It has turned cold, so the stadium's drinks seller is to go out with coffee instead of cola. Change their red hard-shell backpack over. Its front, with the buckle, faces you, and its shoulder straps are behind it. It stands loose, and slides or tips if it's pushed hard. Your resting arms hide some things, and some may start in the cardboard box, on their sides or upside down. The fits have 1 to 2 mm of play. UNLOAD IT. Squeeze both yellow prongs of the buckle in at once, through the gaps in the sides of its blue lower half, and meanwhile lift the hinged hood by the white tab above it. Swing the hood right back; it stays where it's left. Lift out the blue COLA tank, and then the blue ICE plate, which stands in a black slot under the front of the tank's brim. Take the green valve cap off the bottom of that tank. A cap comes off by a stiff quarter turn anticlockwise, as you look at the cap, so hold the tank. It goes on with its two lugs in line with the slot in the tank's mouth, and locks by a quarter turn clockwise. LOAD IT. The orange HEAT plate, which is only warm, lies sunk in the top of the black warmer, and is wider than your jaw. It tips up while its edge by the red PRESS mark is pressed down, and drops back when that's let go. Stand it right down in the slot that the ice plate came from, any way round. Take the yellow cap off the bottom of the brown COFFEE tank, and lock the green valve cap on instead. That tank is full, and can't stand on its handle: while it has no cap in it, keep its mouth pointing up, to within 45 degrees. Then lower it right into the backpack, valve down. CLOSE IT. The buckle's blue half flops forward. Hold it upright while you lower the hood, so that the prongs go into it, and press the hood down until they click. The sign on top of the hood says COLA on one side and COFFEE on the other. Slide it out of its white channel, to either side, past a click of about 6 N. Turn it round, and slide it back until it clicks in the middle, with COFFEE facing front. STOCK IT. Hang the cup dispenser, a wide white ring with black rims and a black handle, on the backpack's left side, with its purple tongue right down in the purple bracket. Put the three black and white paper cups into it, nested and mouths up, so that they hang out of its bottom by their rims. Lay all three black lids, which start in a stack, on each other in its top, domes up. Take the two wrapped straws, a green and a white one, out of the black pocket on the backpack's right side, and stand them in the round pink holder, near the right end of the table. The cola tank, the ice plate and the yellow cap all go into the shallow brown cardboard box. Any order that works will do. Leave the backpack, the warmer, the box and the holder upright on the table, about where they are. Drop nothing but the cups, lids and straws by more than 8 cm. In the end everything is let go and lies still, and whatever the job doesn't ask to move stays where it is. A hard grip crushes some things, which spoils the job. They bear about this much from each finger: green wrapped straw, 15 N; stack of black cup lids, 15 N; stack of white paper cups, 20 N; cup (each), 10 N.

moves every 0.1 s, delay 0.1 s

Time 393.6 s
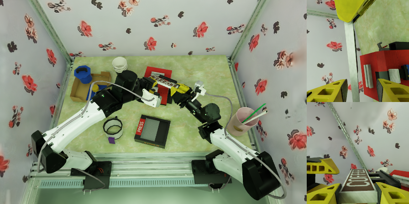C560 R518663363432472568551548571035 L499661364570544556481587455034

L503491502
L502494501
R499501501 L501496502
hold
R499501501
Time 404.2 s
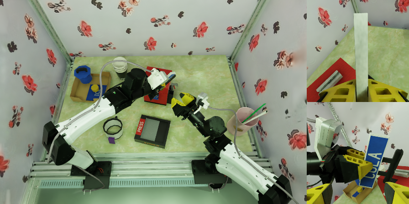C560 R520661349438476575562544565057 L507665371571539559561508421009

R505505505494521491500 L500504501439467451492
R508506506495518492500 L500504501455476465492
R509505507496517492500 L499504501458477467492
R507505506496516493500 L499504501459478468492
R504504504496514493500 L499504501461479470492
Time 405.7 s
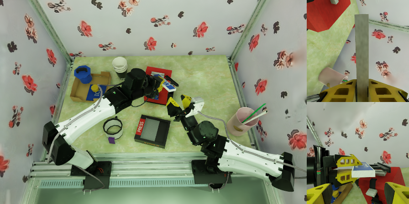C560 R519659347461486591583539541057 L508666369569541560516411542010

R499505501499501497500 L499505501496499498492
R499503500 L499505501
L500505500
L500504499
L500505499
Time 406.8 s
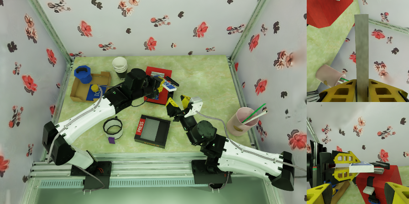C560 R519660347462488592584536540057 L508666368570541558513412546010

L500502501
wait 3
R499500503499499501500
R499500507499498501500
R497500512498496502500
R495500516497495502500
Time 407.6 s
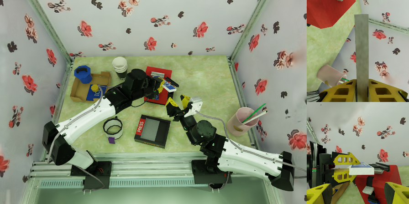C560 R520660349463489592585536539057 L508667368570541558514412546010

R490500516497493503500
R487500513497493503500
R487500511498493503500
R491497506499494504500
R493494505500495505500
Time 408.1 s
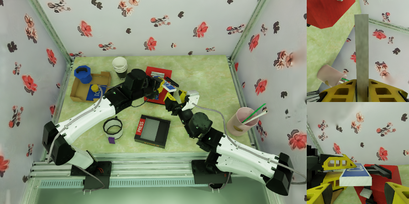C560 R516664356460494592585534539057 L508667368570541558514412546010

R494491504500495506500
R495490506500496506500
R495489507501497506500
R494490507501497506500
R495490505501497506500
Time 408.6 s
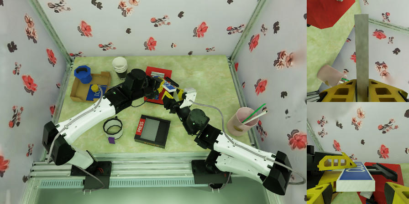C560 R515664358459496591585534540057 L508667368570541558514412546010

R497487502502497507500
R499485500502497508500
R500485500502498508500
R500486500502498508500
R500486500502498507500
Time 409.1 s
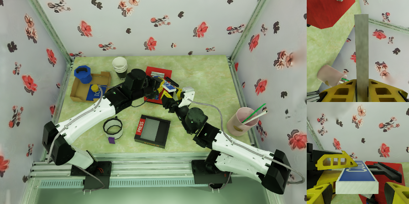C560 R514664359458496591585535540057 L508667368570541558514412546010

R500488500502498506500
R500491500502498505500
R500495499501499503500
hold
hold
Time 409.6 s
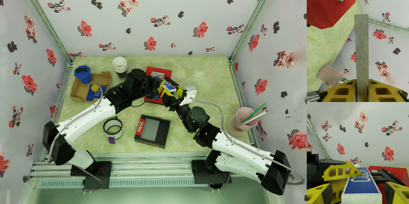C560 R514661359457492590582539542057 L508667369570542558514412546010

hold
hold
R500501499500500499470
R500501500500500499470
R501501500500500499484
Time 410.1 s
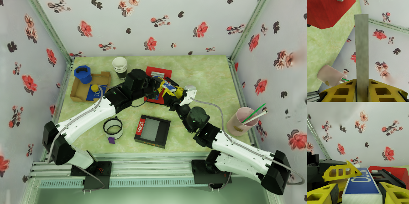C560 R515661359459492591582539541036 L508667369570542558514412546010

R499500499500499499492
R499500499500499500492
R499501499500499500492
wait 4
L500499499500500500521
L500499499500500500521
L500499499500500500517
R501502501
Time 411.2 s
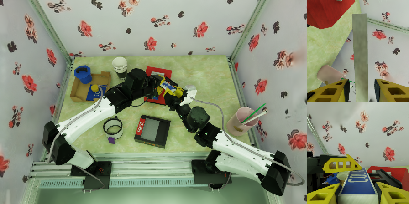C560 R514661359456492590581539543035 L508667369570541558514412546030

R502502502
R503502502
R502502502
R502502501
R502502501
R502502501
R502502501
R502502501
R501502501
R501502501
hold
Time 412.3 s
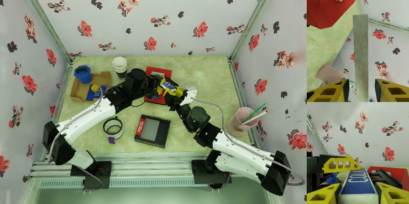C560 R514661359457492590582539542035 L508667369570541558514412546030

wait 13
L494497496
L488494491
L478488483
L470483475
L466482471497504505500
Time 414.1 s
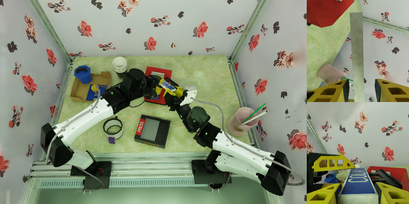C560 R515661359457492590582539542035 L505662365571540559513411544030

L465488471493507511500
R505502506498500502490 L465500492490507518500
R510503512496499506490 L465507507490507522500
R509503511496499506490 L475518509491506519500
R508503511495496508490 L482537515490505519500
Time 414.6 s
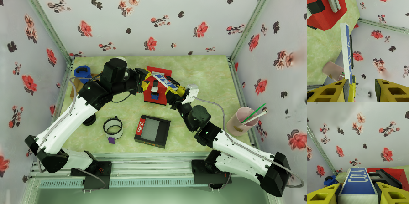C560 R518661362461491592581544539035 L490649365566548558523414545030

R506504512493493510490 L484545519489504519500
R509504515492492512490 L483539527492502517500
R507504514491491513490 L479535530493499515470
R502503512491488514490 L478536526492499514470
R499502512491488513490 L479536525491498513489
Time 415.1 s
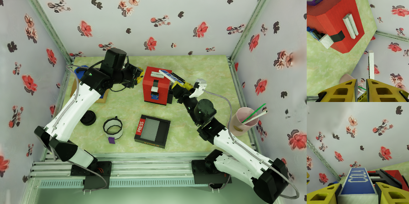C560 R525662369460493591573559536035 L483660375554564554537423553000

R499500512491487514490 L481541526489495512500
R499497512491486515490 L483545525488493511500
R499492509492487515490 L485543522488493509500
R498487508493487515490 L495536528493494507500
R497483508494486515490 L504527534498496504500
